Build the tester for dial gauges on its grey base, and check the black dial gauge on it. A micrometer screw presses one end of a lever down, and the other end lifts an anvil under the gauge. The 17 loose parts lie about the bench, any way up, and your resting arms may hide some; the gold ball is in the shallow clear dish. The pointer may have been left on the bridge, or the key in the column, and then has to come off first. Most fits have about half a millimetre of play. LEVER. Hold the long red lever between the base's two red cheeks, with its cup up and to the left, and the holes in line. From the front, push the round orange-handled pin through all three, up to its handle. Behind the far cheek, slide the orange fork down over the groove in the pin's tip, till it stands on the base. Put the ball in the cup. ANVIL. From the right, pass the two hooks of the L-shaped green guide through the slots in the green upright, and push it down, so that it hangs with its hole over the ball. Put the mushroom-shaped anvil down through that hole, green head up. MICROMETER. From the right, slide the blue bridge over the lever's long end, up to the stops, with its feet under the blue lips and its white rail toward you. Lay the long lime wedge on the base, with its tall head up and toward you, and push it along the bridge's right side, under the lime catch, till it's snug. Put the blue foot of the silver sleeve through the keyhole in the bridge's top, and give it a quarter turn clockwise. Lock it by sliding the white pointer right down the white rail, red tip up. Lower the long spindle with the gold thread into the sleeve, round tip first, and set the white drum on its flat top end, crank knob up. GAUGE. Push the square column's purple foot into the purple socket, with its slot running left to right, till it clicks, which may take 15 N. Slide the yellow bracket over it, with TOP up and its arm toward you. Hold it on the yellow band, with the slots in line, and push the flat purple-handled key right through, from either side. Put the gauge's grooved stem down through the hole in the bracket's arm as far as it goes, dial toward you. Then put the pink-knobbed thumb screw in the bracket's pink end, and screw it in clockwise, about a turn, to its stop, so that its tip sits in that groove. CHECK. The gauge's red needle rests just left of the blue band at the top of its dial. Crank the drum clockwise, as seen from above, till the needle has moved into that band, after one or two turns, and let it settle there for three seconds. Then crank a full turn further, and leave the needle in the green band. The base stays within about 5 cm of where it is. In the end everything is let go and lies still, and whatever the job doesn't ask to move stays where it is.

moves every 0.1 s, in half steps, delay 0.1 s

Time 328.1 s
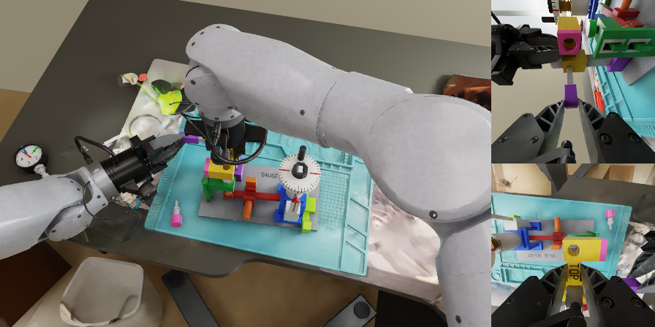C562 R491667342500600502401500514016e544579290 L470665355579505560493600500020e396601271

L512498498
Re508510503 L512498498
Re508510503 L514498498
L512498498
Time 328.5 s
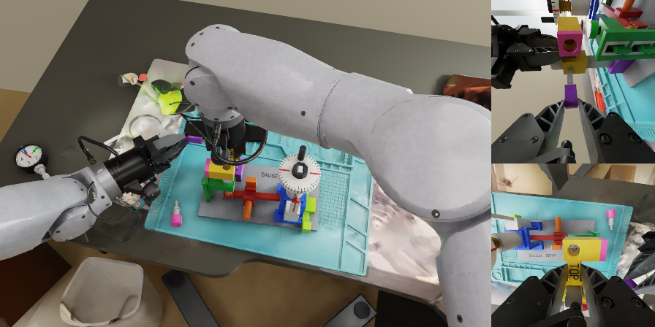C562 R492667342500600502401500514016e544579290 L472665355579505561493600500020e396601271

L514498496
L514498496
L514498496
L514498496
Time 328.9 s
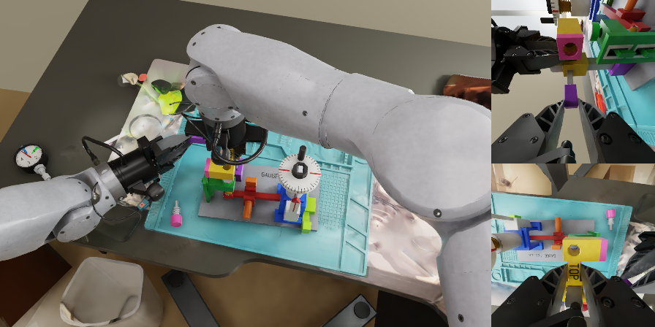C562 R492667342501600502401500514016e545579290 L473665355579505561493600500020e396601272

L516498496
L520498495
L522498495
L523498493
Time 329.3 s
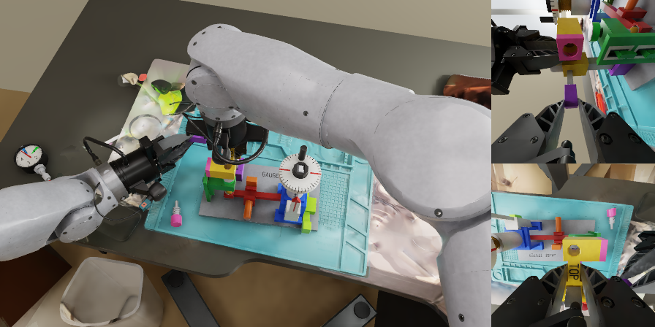C562 R492667343501600503401501514016e545580290 L474665355578505562493600500020e396601272

R495500497 L525498492
R495500497 L527498490
R493500495 L531498490
R500500500500500500490 L500500500500500500490
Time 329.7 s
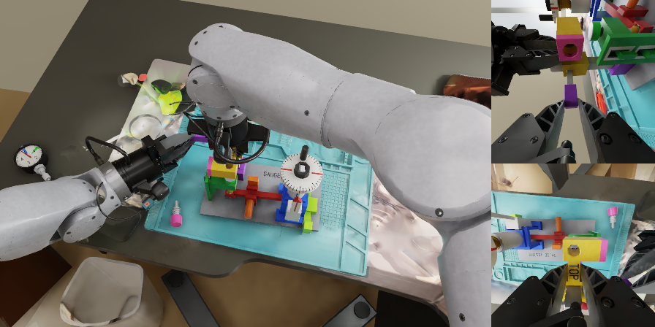C562 R493667343502600503401501515016e545580290 L475665356578506563492600501020e397601272

L500500500
hold
hold
hold
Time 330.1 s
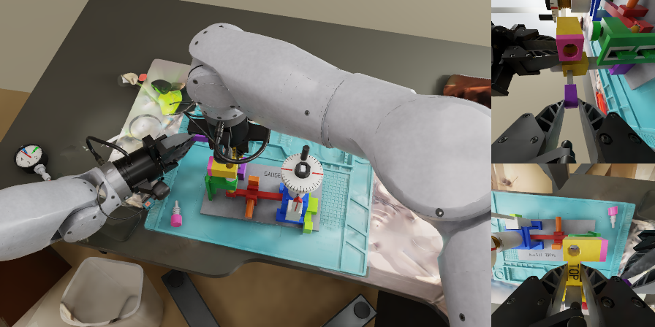C562 R493667343501600503401501515016e545580290 L475665356578506563492600501020e397601272

L500502500499504496490
L498504502499506494490
hold
hold
hold
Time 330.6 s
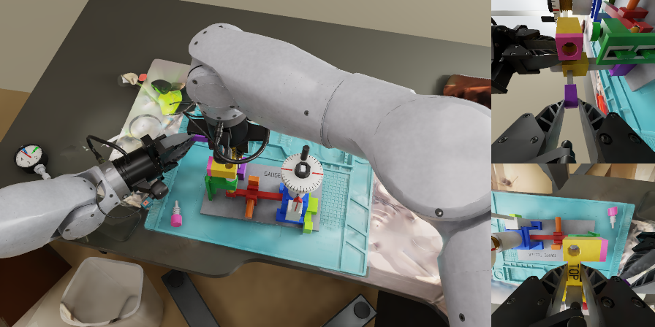C562 R493667343501600503401501514016e545580290 L475665356580504560495600500020e398602273

hold
L504500499
L510500499
L514500498
L518500498
L520500495
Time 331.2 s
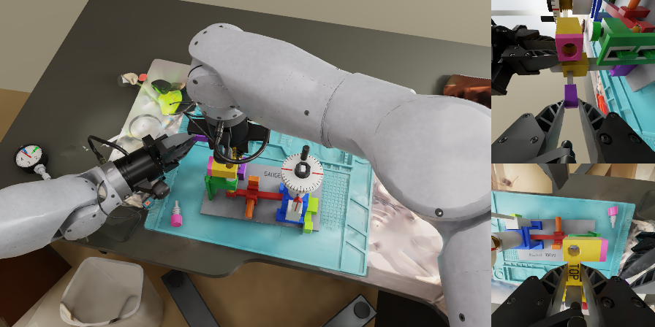C562 R493667343501600503401501515016e545580290 L476665356579504561495600501020e398602274

L522500495
L525500492
L529500492
L531500492
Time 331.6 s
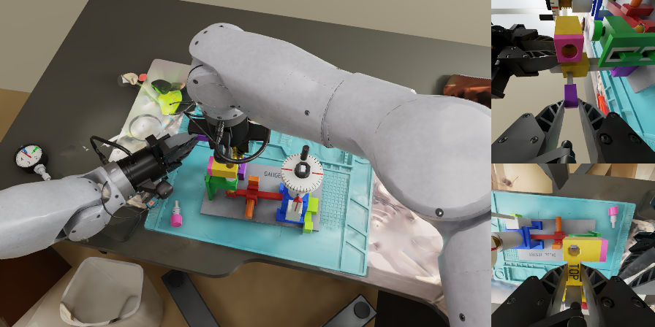C562 R493667343502600503401501515016e545580290 L477665357578504562494600501020e398602274

L531500490
L500500500500500500490
R496500499 L500500500
hold
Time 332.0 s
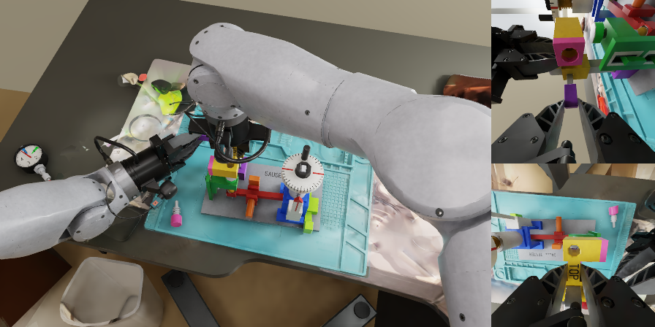C562 R493667343502600503401501515016e545580290 L478665357578504562495600501020e398602274

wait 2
L500500498
R500500500500502502490 L497500496
L497500496
hold
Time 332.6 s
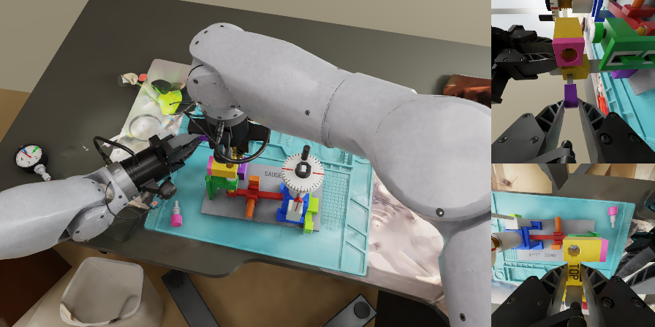C562 R493667343501600503401500515016e545580290 L478665356578504562494600501020e398602274

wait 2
L504502497
L510502497
L514500496
L518502496
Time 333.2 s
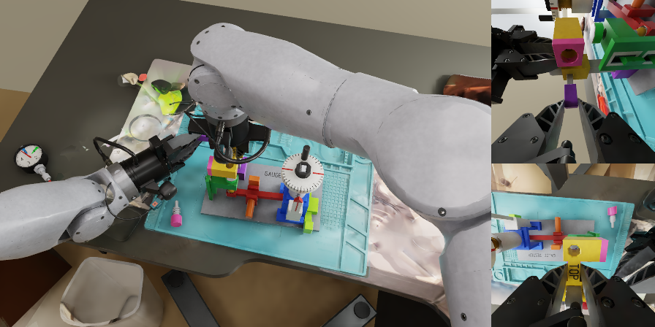C562 R493667343501600503401500515016e546580290 L478665356578504563494600501020e398602274

L520502495
L522502495
L522500495
L524500495
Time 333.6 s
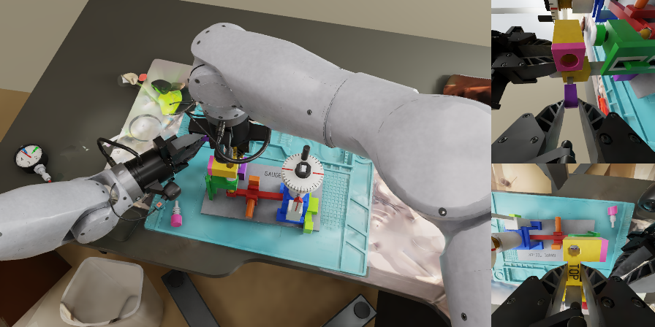C562 R493667343501600503401500515016e546580290 L481665356578504563494600501020e399603275

L521500493
L521502493
L522502495
L522500495
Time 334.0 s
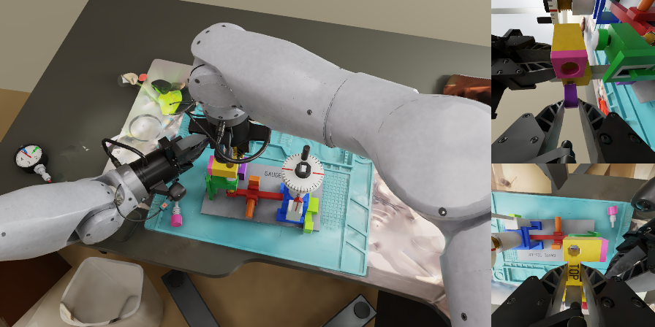C562 R493667343501600503401500515016e546580290 L483665356578504563494600502020e399603275

L516500496
L510500497
L510500497
L510500497
L510500497
L510500497
L510500497
L510500497
R500500500500500500514 L510500497498504500514
R500500500500500500512 L510500497498504500512
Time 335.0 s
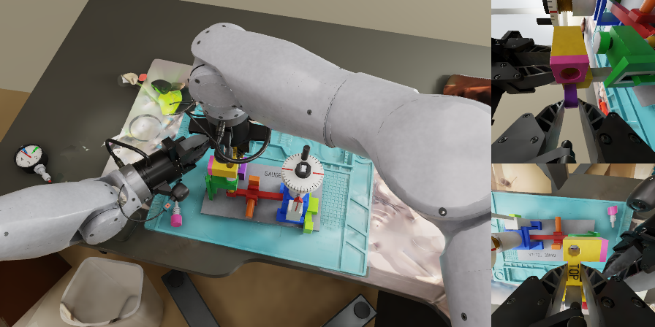C562 R493667343501600503401500515017e546580290 L484665355578504562494600501021e399603276

R500500500500500500509 L508500497500502500510
R506500501
R506500501
R504500501
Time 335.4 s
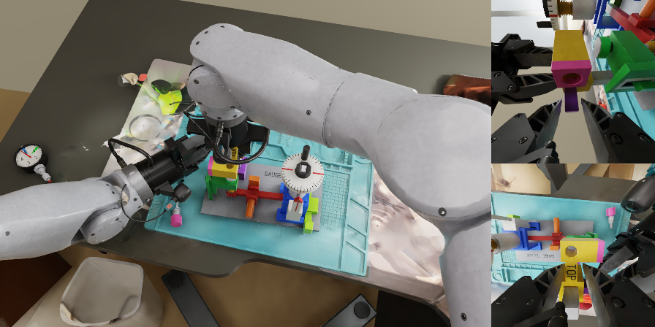C562 R493667343500600503401500515027e546579290 L485665355579504561494600501030e399603275

R505500503
R502500502
R502500502
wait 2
R500476500 L480500487
R500454500 L462498471
R514440498 L440508472495500509507
R533440493 L431512479492500517507
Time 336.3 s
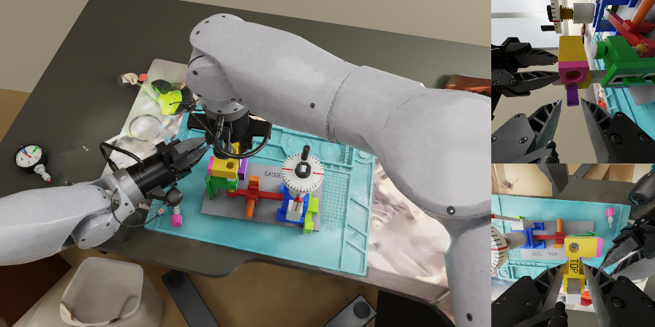C562 R494660342501600503401501515027e548575290 L479665351579506561492600500033e396601271

R538446495 L434506491494500517500
R546454494 L441508498494500517511
R555460490 L442514504493500523510
R565460491 L437514509493500525506
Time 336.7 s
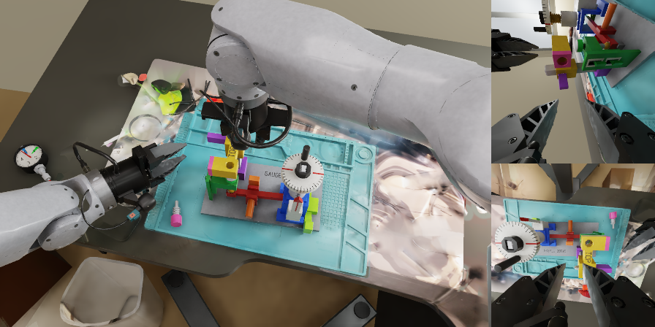C562 R504651341501600503401501515027e556568288 L467668349578521559478597494046e392597264

R540474495e528466486 L459504508498500514500
R539474493e526466484 L459502510498500514510
R553470491 L450510507493502521510
R565462491 L433508513493500525506
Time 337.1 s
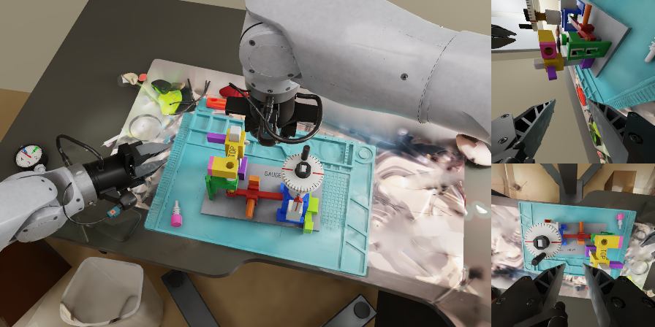C562 R513646339501600503401500515027e565562285 L458671350575534557466593490055e390594260

R542476494 L459502512498500514500
R544484494 L459502512498500514511
R559488488 L450512507493502521511
R575486490e549476471 L435508513493500525506
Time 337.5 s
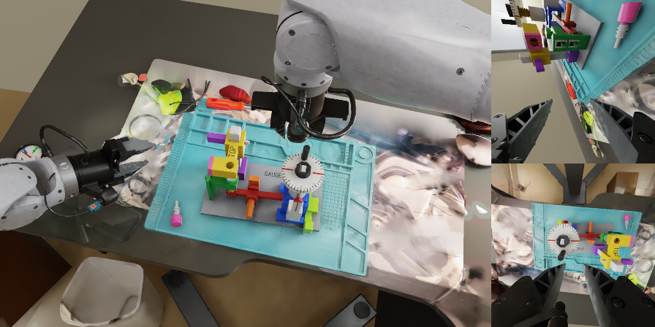C562 R524642337501600503401500515027e574558281 L449673351571546554453587486065e389593257

R575492488e548478469 L435508513495500525511
R575496488 L435508513495500525510
R575500488 L437510511493500525506
R545500492 L461502509496500515500
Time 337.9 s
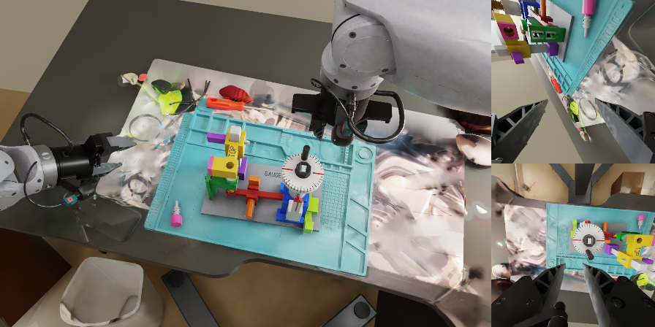C562 R538641335501600503401501515027e583556275 L436676352562561550438577482075e389592256

R545500492 L461504509498500514507
R557502488 L448512507495502521507
R575502486 L439510510493502525500
R545500490 L461502511496500515500
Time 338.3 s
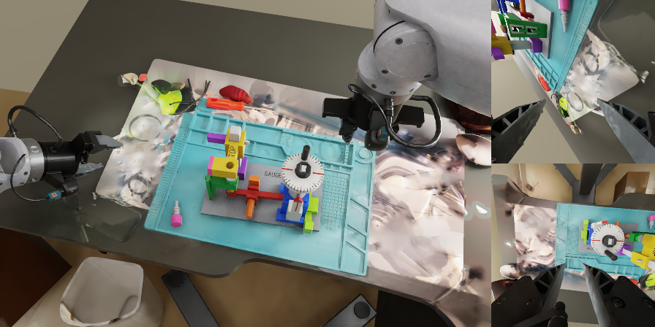C562 R550642333501600503401501515027e591556271 L427679353553571546428567480082e389592256

R543504492 L463502511496500515500
R557508490 L448512507493502521500
R573510486 L439510510493502525500
R543506490 L463504509498500514500
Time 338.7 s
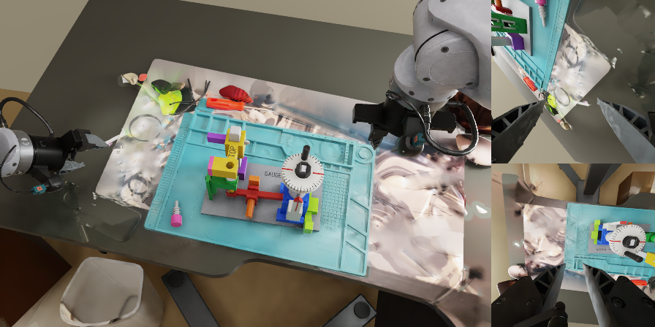C562 R561643331501600503401501515027e598558266 L417681354544579542420556478082e389592258

R539516491 L463504511498500514500
R549528491 L449510509493502521500
R563540485 L439510510493502525500
R537526489 L463504509498500514500
